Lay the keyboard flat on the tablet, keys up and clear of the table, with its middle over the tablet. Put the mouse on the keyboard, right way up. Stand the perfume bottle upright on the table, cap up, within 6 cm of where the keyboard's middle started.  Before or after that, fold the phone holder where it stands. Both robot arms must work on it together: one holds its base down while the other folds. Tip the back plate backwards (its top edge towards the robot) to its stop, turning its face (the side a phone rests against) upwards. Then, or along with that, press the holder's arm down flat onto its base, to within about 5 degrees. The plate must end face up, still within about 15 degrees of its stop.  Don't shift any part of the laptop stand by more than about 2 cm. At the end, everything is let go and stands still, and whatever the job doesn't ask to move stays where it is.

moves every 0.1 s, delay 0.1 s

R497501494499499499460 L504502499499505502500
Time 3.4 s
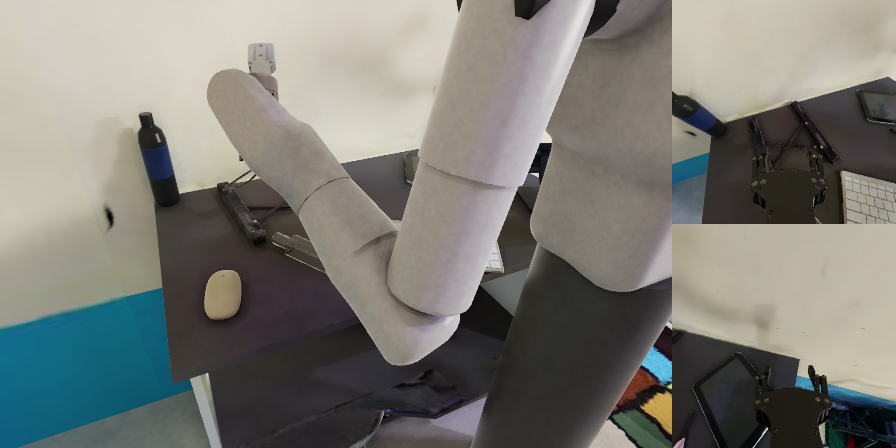C533 R604575523448556565578500562070e661563409 L467582433491559580599500511070e517574324

R495502487498499497460 L507504499498511504500
R492504480498498496460 L508507498497513505500
R491505477498498496461 L508507497497512506500
R489507472497498495472 L511508496496516507500
R486507469497497494489 L514509496495520507500
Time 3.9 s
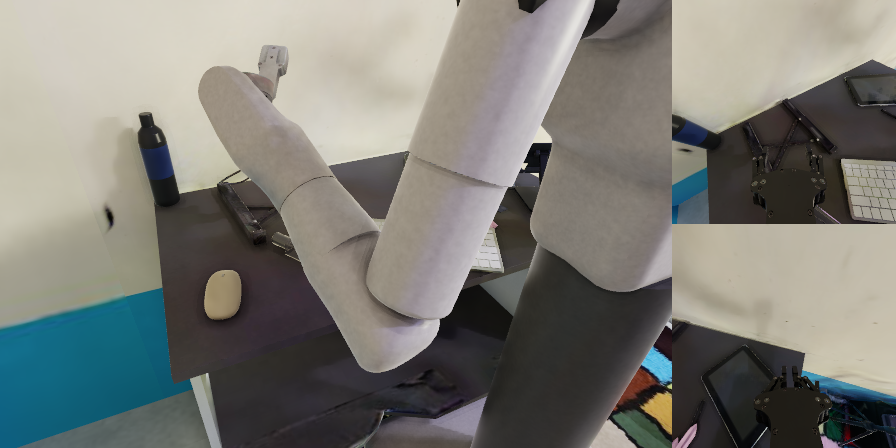C533 R601576515450561562577498564005e662564407 L471584433502561579599509491070e510571320

R484507464496497493500 L513510496495520508500
R484508461496497493500 L513510496495520509500e465478487
R481508457497495494500 L513509497495521509500e462474488
R488505472497497495500 L505508496496513506500
R489507470495498493500e555459530 L507507497497512505500
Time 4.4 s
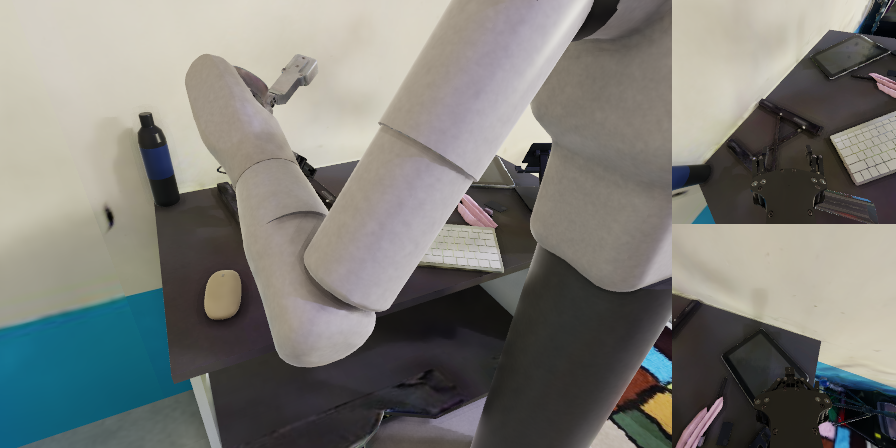C533 R593579497453568555573495569000e665564403 L478587432519568571588520457070e495562315

R492508464494499488500e552453538 L512507497497518507500
R487511449493497486500e539457536 L513508496495521509500e466470500
R488516439492496484500e528464531 L512508497495521510500e463466502
R489519433492495483500e515473526 L510509495495521511500
R491518433493494484500e504484520 L512509496495521509500
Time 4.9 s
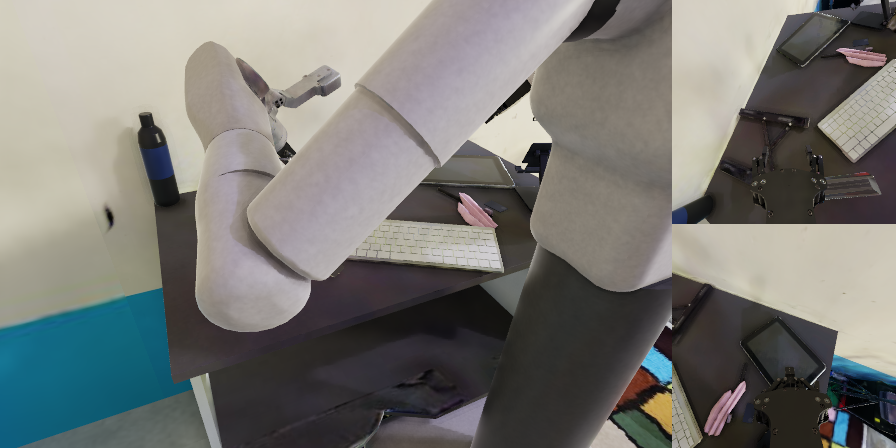C533 R586583482459578548570493571000e677553412 L485591430531575558566527430070e483552316

R490516437494493486500e495495513 L512508497496521509500e478477515
R490513445495494489500 L512507498496521509500e478476516
R489511452496495492500 L510507497496521510500
R490511453496495493500e499452550 L511506498496521509500
R497511458497495491500e492433564 L513506499496521508500
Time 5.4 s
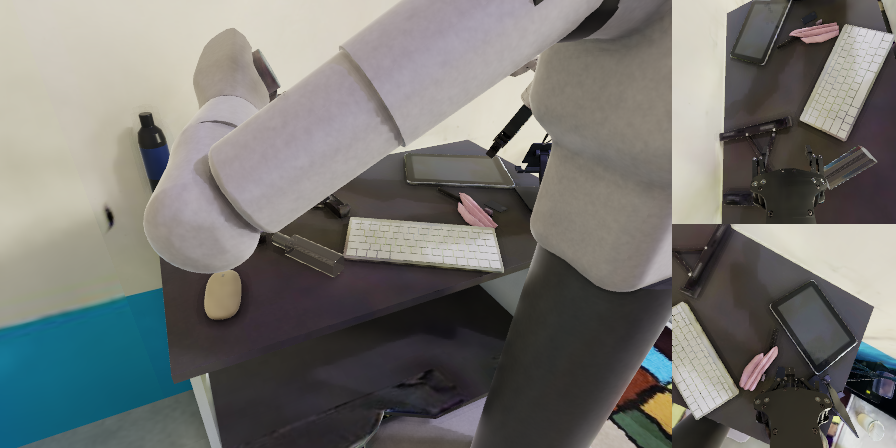C533 R581592452472590535562489577000e675547421 L491595428537585538530529409070e474543324

R501509463499496490500e478433561 L514506499496521508500e490488523
R500508463499496491500e463442552 L514506499497521509500e488483523
R498508464499494491500 L510506498496521510500
R496508464499494492500 L512506498496521509500
R496509465498495493500 L511505499496521509500
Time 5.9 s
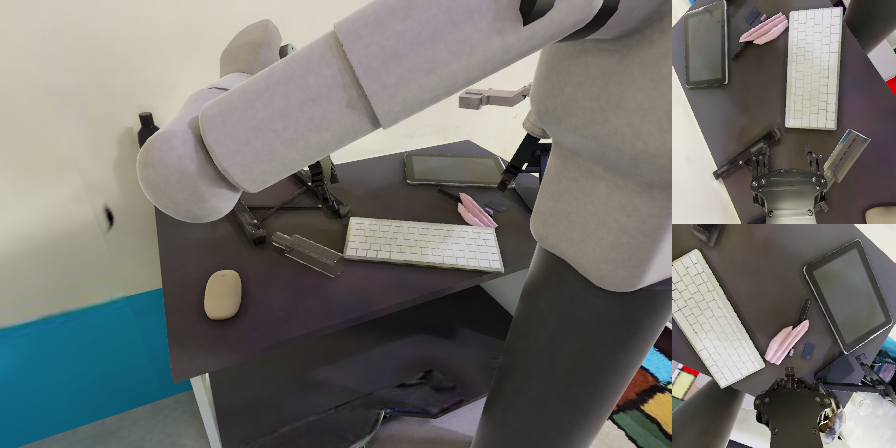C533 R582599429485596526556487582000e662522445 L499599426534592518489523403070e470538335

R497509466498495494500 L511506498496521509500
R498509470498496495500e456486509 L510505499497520509500
R498509472498496495500e459489506 L510505499497519509500
R497508477498497496500 L509504499497516508500e498480525
R498507479498497496500 L507503500497514506500
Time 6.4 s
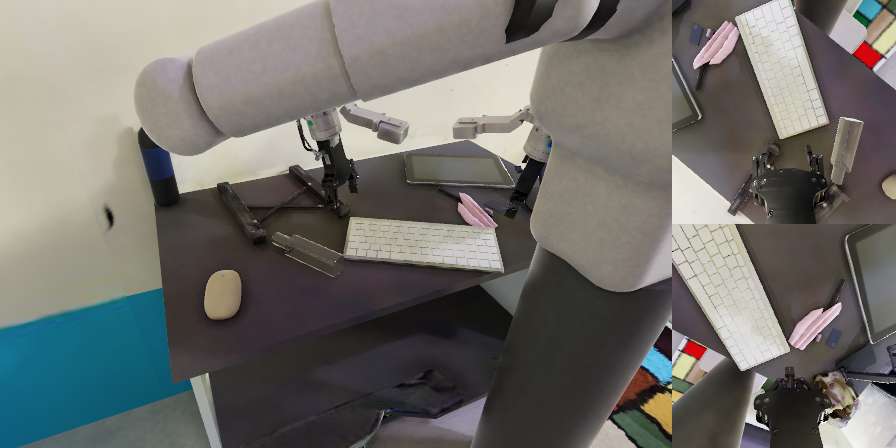C533 R581604412494598520549485586000e640514451 L505603424522597501451512413070e468528349

R500507483499498497500e473493500 L506503500498513505500
R500506485499499497500e473489500 L506503500498512505500
R499502494 L504502499499507503500e501490512
hold
hold
